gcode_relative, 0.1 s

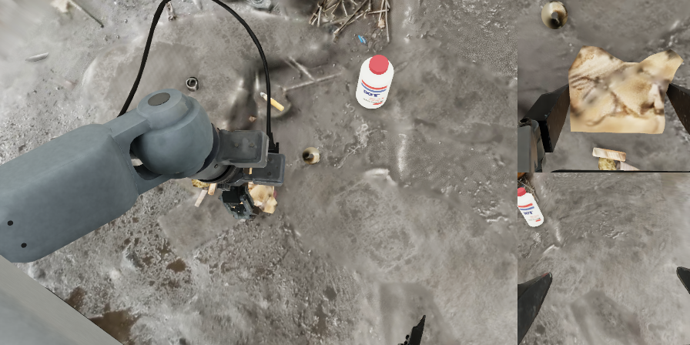R 299 -357 243, 80 11 -59, 14 -99 0, 101. L 355 -25 54, 23 -28 -93, -86 -50 -6, 76. Camera 129 -176 1115, 22 15 -96, 56 -83 0

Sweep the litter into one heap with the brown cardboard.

T2 G91 G1 X8.9 Y3.3 Z0.8 A-0.8 B-0.6 C1.4 S35.3
